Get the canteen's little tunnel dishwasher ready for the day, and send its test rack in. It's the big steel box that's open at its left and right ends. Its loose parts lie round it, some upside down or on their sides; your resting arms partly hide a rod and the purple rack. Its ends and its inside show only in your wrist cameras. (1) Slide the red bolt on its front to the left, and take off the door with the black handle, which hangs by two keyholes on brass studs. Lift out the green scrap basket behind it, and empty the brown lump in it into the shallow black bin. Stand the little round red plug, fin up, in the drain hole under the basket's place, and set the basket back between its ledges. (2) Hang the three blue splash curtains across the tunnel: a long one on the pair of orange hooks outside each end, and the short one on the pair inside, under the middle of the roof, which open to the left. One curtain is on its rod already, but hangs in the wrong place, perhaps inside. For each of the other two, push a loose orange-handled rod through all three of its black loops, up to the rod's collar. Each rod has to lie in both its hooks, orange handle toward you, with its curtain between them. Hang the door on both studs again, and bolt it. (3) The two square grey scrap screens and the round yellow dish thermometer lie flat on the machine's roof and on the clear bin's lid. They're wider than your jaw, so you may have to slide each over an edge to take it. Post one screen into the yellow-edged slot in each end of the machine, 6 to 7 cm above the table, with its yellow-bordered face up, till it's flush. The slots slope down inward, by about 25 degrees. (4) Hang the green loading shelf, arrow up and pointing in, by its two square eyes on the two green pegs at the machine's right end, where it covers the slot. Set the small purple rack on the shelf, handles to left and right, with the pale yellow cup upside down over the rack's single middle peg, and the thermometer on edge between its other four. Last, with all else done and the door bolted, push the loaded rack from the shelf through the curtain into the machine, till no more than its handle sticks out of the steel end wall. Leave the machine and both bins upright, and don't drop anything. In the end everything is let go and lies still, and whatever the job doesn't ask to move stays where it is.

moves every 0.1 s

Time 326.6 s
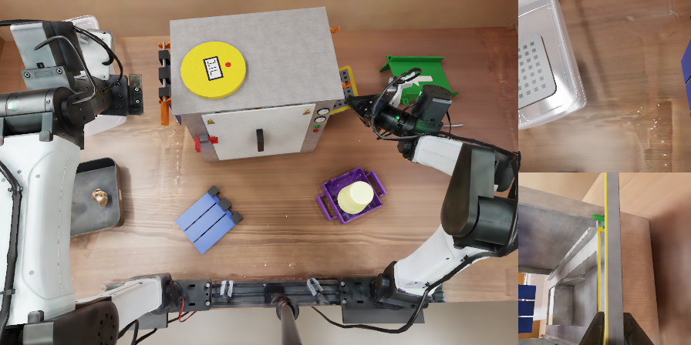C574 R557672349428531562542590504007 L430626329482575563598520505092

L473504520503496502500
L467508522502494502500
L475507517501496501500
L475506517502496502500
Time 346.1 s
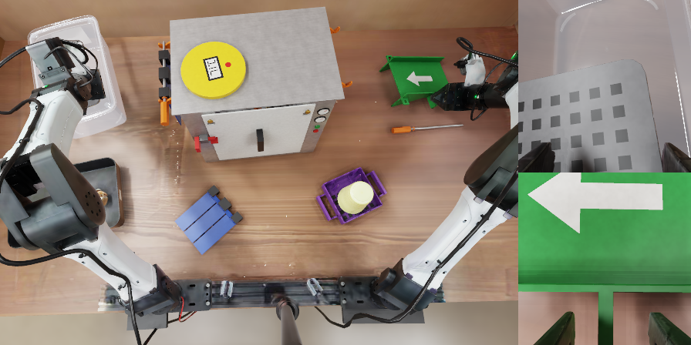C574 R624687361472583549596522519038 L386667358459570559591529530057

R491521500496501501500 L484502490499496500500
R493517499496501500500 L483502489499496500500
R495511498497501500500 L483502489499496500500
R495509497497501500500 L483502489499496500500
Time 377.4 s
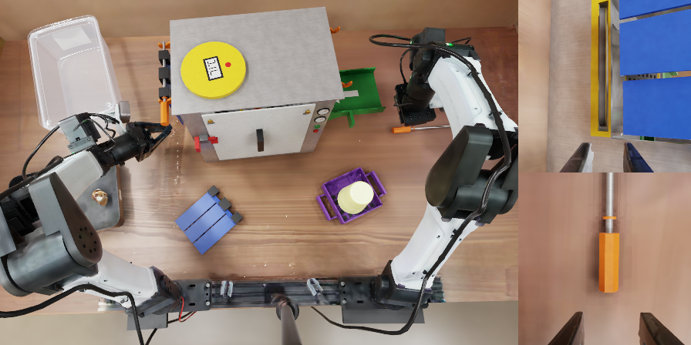C574 R597679339525597503512500401028 L445672329571536560542409504017

hold
hold
hold
R500500500500501500516 L504505486496497505538
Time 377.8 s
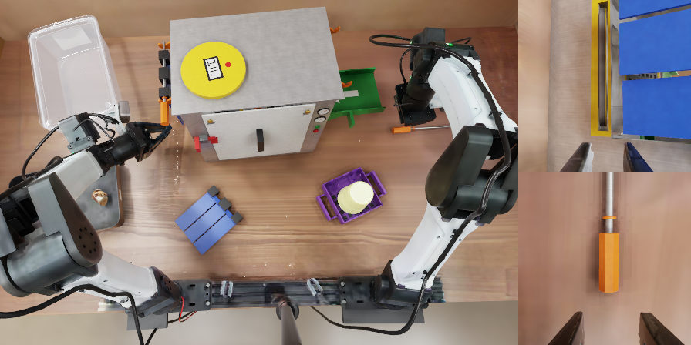C574 R597679339525597503512500401032 L445672329571536560543410504027

R499499499500500500516 L509508472492495510538
R500499499500500500508 L510510469491494511518
L511515467489493513500
L515521464486492515500
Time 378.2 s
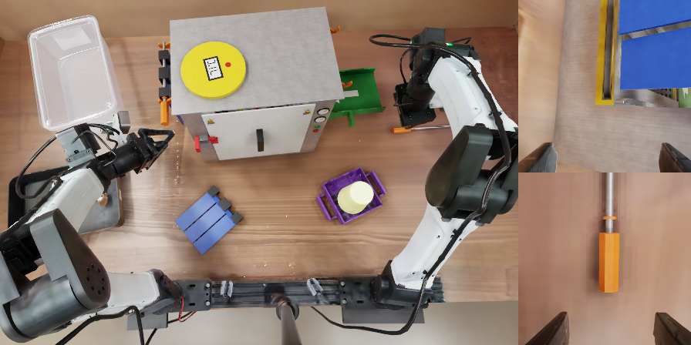C574 R597679339525597503512500401043 L447671319562547562552416512054

L514521471487494512500
L513520472486492513500
L514523467483490515500
L520523460480489517500
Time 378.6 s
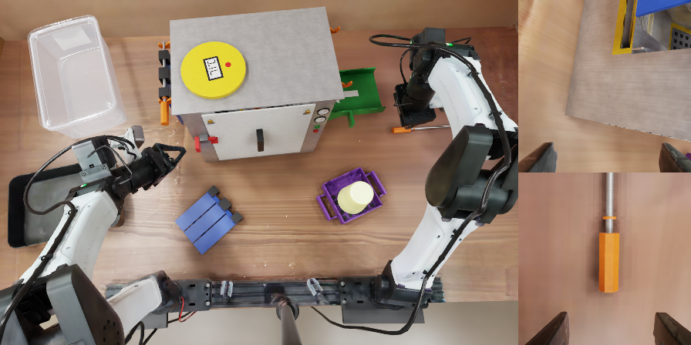C574 R597679339525597503512500401043 L454673309552562559563426522054

L518522462481487518500
L515523463480485519500
L513524461479483519500
L512521463480481521500
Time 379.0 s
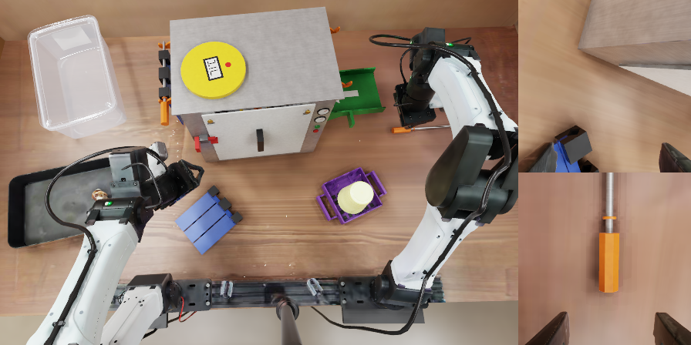C574 R597679339525597503512500401043 L464675297537579549574443536054

L512518464482480521500
L511513468484480523500
L510505475487479523500
L503497493495481517500
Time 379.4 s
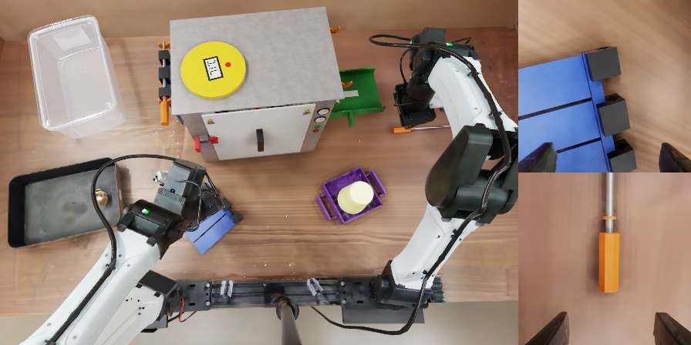C574 R597679339525597503512500401043 L472678283516593532580468550054

L504495501498482516500
L507497498497485516500
L512497497496487516500
L507498502499489512500
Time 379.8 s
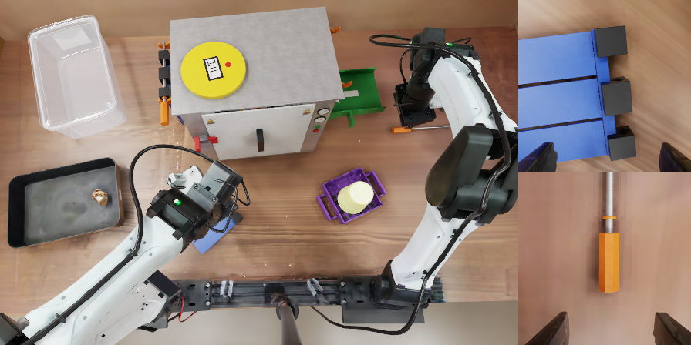C574 R597679339525597503512500401043 L476676280500597526579484558054

L506499505501489510500
L506500504500491510500
L508501503499492510500
L507502503499493509500
